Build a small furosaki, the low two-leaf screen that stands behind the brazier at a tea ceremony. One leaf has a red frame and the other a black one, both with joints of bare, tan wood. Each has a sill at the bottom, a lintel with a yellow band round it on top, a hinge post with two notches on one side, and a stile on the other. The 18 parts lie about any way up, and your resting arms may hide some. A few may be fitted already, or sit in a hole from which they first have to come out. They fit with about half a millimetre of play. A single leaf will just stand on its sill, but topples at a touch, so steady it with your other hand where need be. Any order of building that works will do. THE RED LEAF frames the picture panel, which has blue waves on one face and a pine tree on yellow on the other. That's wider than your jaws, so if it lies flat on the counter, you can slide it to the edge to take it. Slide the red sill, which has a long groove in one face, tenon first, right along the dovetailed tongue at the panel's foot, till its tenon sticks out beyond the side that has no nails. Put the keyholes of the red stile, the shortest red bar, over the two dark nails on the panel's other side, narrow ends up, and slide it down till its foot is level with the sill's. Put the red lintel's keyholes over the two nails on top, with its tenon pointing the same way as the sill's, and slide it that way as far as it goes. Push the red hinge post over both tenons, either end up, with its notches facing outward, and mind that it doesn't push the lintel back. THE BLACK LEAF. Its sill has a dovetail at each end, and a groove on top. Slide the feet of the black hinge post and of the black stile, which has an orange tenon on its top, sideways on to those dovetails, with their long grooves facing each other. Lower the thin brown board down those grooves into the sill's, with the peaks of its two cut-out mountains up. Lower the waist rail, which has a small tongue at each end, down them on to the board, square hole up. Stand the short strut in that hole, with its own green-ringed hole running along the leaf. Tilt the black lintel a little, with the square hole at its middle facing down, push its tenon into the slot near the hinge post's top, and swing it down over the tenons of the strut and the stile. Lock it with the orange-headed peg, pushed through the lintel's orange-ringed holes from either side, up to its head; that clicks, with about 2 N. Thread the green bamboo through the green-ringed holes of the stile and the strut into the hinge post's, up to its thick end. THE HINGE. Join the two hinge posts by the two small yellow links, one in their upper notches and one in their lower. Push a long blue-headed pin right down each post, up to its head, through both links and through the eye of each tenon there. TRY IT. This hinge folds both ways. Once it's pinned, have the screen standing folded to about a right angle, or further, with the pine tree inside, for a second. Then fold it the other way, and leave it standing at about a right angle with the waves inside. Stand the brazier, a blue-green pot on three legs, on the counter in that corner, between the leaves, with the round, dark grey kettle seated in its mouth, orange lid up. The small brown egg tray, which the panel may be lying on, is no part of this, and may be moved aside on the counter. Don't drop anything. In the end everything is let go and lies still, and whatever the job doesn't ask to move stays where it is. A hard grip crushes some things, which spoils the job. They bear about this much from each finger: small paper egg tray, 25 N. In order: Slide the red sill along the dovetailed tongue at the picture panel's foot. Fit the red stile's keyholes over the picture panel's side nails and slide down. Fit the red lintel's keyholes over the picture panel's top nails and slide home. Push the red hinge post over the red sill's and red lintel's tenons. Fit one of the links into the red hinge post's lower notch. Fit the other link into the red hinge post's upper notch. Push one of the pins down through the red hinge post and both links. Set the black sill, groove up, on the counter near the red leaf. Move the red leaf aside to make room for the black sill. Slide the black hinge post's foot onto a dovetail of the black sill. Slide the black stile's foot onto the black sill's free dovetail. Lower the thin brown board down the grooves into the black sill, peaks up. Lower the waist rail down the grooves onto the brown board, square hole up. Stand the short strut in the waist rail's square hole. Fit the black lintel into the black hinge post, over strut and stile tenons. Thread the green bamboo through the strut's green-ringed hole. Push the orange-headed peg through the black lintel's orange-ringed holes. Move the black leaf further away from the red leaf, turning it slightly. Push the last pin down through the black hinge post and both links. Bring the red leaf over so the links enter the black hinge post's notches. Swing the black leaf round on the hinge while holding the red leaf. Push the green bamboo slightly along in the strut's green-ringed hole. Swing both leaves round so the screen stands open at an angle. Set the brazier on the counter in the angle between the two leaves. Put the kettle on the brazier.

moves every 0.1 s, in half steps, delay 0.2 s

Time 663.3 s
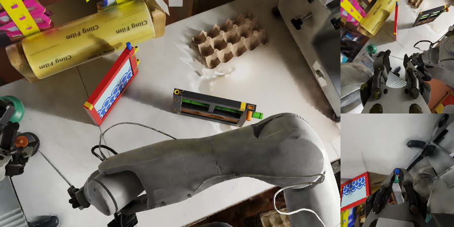C572 R448731276450587501431461439011e554655287 L437671296529576557589501454032e420635183

R489414502477528511490
R492416500477526511490e524460477
R493416503477526513490e523452468
R502426519481528510490
